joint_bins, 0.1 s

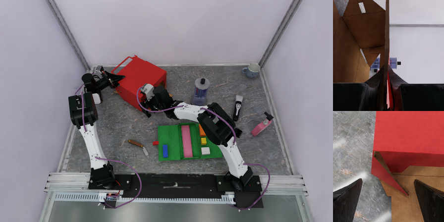R joints 45 129 87 12 -8 -5, 403 142 64, 49 72 -49, 82 -57 0, 86. L joints 16 140 87 53 64 -89, 559 291 123, 67 -75 -1, 0 -1 100, 3. Camera -153 -5 970, 50 4 -87, 2 -100 -4

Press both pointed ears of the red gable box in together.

128 131 131 129 128 128 255 128 127 127 128 128 128 0
